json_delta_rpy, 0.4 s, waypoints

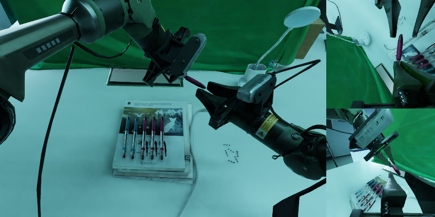R 350 -55 213, 72 69 -3, 69 -72 -6, 35. L 405 5 217, 29 -50 -81, -61 55 -56, 8. Camera 5 53 518, 68 -2 -73, 2 -100 4

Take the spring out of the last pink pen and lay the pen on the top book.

{"right": {"position": {"x": -14.4, "y": -22.2, "z": -0.2}, "rotation": {"roll": -0.7, "pitch": 0.6, "yaw": -1.1}, "grip": 0.36}, "left": {"position": {"x": -1.3, "y": 8.0, "z": -17.3}, "rotation": {"roll": -1.8, "pitch": 7.3, "yaw": 16.5}, "grip": 0.00}}
